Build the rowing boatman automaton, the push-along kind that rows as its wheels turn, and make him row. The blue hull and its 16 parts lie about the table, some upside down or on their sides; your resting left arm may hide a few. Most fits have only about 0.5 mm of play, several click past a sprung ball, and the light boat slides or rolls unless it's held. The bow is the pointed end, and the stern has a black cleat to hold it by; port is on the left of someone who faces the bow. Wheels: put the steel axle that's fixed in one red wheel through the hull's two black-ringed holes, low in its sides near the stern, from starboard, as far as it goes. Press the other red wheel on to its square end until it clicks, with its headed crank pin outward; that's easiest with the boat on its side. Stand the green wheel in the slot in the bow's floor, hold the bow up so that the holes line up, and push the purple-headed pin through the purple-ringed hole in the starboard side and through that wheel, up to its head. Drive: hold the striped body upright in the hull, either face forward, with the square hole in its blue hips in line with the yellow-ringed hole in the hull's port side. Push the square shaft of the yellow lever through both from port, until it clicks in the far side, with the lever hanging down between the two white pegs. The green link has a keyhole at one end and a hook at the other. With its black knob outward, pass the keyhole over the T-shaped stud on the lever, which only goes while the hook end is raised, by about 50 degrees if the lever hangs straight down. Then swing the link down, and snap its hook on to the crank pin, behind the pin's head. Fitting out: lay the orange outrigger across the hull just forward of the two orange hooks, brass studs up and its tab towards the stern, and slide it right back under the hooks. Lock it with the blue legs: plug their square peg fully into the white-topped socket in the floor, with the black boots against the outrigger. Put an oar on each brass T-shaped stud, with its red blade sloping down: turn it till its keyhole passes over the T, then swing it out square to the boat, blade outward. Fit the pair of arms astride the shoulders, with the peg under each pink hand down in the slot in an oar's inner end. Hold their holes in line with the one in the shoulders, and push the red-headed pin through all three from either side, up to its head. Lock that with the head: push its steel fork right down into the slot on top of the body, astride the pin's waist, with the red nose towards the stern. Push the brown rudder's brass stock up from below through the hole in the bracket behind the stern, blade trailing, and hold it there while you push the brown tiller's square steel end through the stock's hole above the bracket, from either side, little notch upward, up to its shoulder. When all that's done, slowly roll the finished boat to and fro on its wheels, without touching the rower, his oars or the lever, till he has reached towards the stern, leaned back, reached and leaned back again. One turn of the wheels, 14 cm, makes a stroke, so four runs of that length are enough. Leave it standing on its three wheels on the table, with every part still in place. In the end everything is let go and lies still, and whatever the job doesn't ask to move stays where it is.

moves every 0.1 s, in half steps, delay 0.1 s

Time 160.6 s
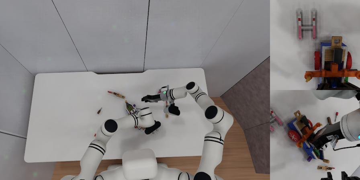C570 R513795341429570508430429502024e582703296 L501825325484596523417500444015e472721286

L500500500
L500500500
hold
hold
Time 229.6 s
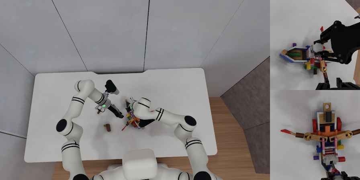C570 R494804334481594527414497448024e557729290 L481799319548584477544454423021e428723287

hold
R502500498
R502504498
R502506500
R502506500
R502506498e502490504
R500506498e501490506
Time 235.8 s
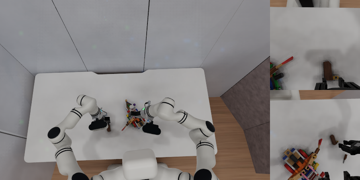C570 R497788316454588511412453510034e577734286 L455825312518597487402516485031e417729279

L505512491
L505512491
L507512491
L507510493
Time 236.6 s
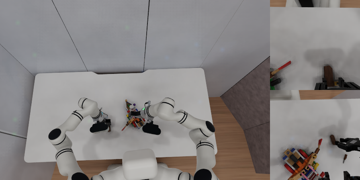C570 R497788316454588511412453510034e577734286 L456829309518597487402516485031e417731277

L507514491
L507514491
L505510493
L504510497
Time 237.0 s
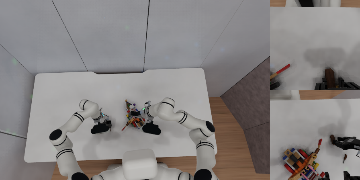C570 R497788316454588511412453510034e577734286 L457832308518597487402516485031e418733276

L504512497
L504514497
L504512497
L504510497
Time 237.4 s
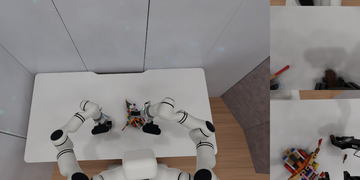C570 R497788316454588511412453510034e577734286 L457834307518597487403516485031e419734276

L504510497
L502506496
L502502498
hold
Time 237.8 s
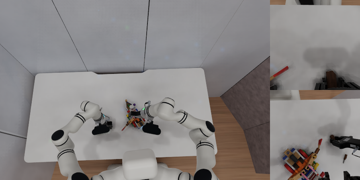C570 R497788316454588511412453510034e577734286 L457835307518597487403516485031e419734276

hold
hold
L500500500
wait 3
L500500500500500500477
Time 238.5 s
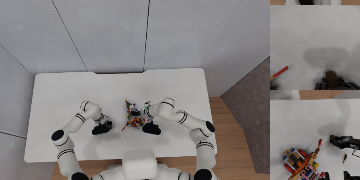C570 R497788316454588511412453510034e577734286 L457835307518597487402516485031e419734276

L500500500500500500477
L500500500500500500487
L500500500500500500488
L500500500500500500488
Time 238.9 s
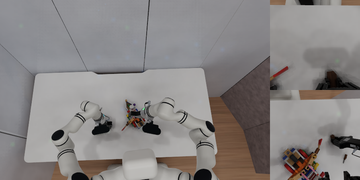C570 R497788316454588511412453510034e577734286 L457835307518597486403516485020e419734276

L500500500500500500488
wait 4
R498506500500500500481 L500494500
R496512502500500500481 L500490500
R488526503500500500488 L500478502500496500490
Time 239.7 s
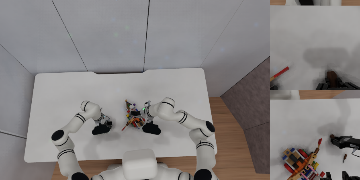C570 R496788316454588511412453510023e577734286 L458835307518597486402516485020e419734276

R482534502 L500466502500494500490
R484528498 L510464501497472494490
R488518499 L516466500493450487490
R494510499 L522470499486430480490
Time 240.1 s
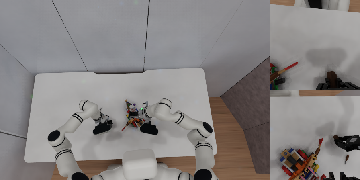C570 R494794317454588511412453510016e575736285 L460829307523596488407519470020e415733274

R498504500 L528472499481416478490
L530472500475414475490
L531472498471416472490e465506456
L531474498465418472490e471506460
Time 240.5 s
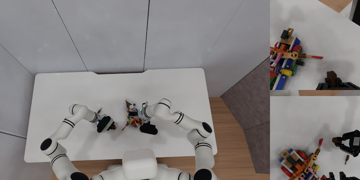C570 R494794317454588511412453510016e575737285 L468821307548587495453521414020e408735265

L529474497461422471490
L530472500457424469490
L531472498454426466490
L534474498446430463490
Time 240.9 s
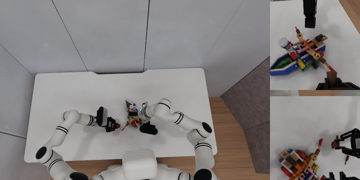C570 R493794317454588511412453510016e575737285 L474816307565576501503499400020e405738258

L534474498444434463490
L534472498440438461490
L535472496439442458490
L532474498436450460490e508514485
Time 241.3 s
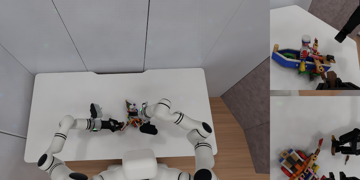C570 R493794317454588511412453510016e575737285 L481810307582557509541452422020e406743252

L533474496436456460490e509512489
L522482499455470470490
L514488498472482481490
L506494499485492490490
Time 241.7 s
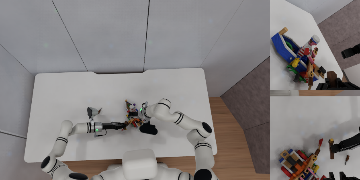C570 R493795317454588511412453510016e575737285 L487806307591540514542419460020e408746249

hold
hold
L502496502
hold
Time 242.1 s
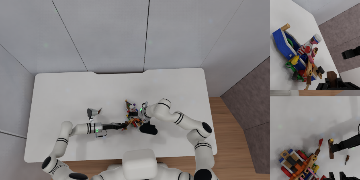C570 R493795317454588511412453510016e575737285 L487805306591538514541416464020e409746249

hold
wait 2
R497504494
R495508489
R488514480
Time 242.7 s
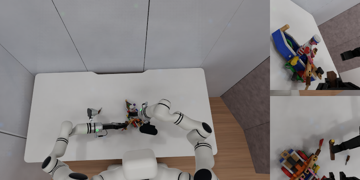C570 R493795316455588511412454510016e574737284 L487805307591538514541416464020e409746249

R483522474
R481524476
R482522482
R483522492
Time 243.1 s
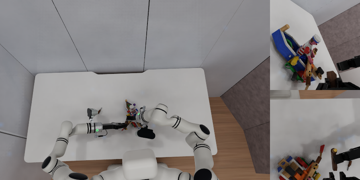C570 R490800312455588511412454509016e573740282 L487805307591538514541416464020e409746249

R486522498
R488522503
R488520501
R490514499e502494504
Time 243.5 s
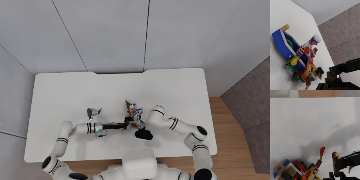C570 R488804312454588511412453510016e571742281 L487805307591538514541416464020e409746249

R494508499e505490507
R499500506
R501498506
hold
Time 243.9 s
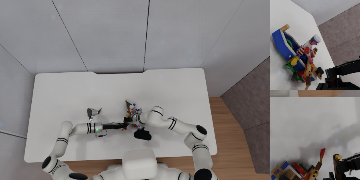C570 R487806311454588511412453510016e571741282 L487805307591538514541416464020e409746249

hold
R500498502500500502484
R500498500500500502484
R500500500500500500493
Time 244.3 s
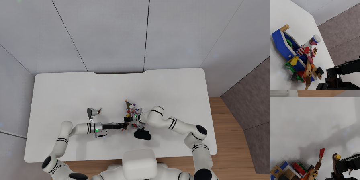C570 R487806311454588511412453510007e571741282 L487805307591538514541416464020e409746249

R500500500500500500493
R500500500500500500493
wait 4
L500502500500500500514
L500500500500500500509
L500500500500500500505
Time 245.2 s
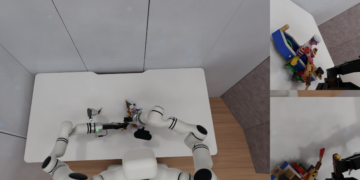C570 R487806311454588511412453510007e571741282 L487805307591538514541416464028e409746249

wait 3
L496498498
L490496497
L478492495
L470488496
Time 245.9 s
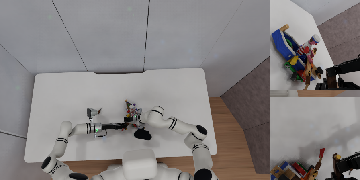C570 R487806311454588511412453510008e571741282 L486804306592538514540416464028e408746249

L464490498500498504500
L462490497499498506500
L458502501499492524500
L453514506499488540500
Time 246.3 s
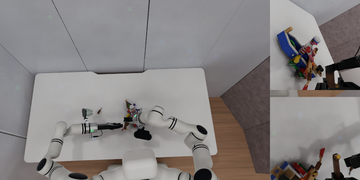C570 R487806311454588511412453510008e571741282 L479803306589542516545418466028e404742247

L451524506502490553500
L448530510503490563500
L450526512507496561500e455386557
L454520517509502558500e480384586
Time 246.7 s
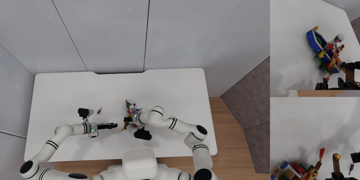C570 R487806311454588511412453510008e571741282 L469810308561576522579444475028e394727248

L451520520510506554500
L457518523514512548500
L457524519515512540500
L458528515514512536500
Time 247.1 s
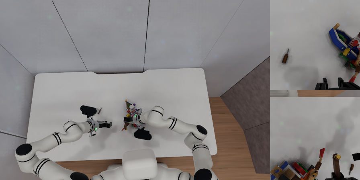C570 R487806311454588511412453510008e571741282 L459814311535590527592473471028e393715259

L458530511517510526500
L460530513522512519500
L455534507523512509500
L457534507526512501500
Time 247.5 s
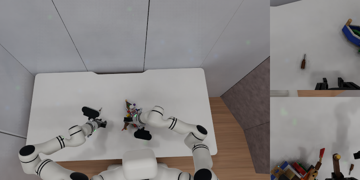C570 R487806311454588511412453510008e571741282 L451820316522590538592494460028e393720256

L451536506531510496500
L453534506534510488500
L453534504534506482500
L453532504535504480500
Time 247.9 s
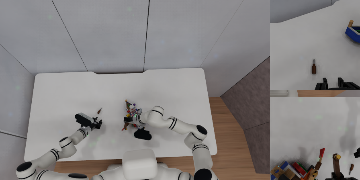C570 R487806311454588511412453510008e571741282 L441826320533574559587501451028e393729239

L460530501533504480500
L465528504533502480500
L477520503524502485500
L488516501515500490500e536540522
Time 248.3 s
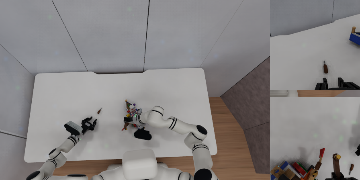C570 R487806311454588511412453510008e571741282 L434830321542556572586501449028e398739233

L498506504509502495500
L502502502
L504498502
hold
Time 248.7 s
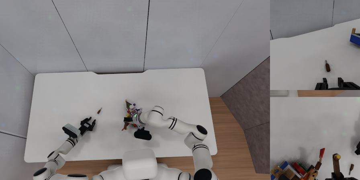C570 R487806311454588511412453510008e571741282 L433831321544550574586501449028e402743236

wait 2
L503500504500500500493
L507500511500500500493
L507500511500500498495
L509500511
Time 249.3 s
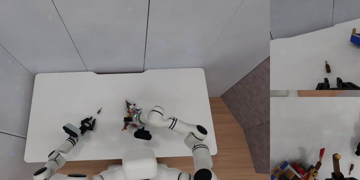C570 R487806311454588511412453510008e571741282 L433831322544550574586501449022e402743236

L507502511
L509500513
L507500513
L509500513
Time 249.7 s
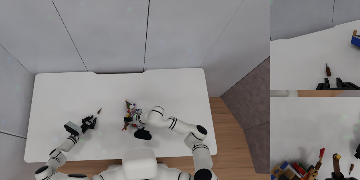C570 R487806311454588511412453510008e571741282 L435831325545550574586500448021e403744238

L510500513
L509500513
L509500513
L509500513
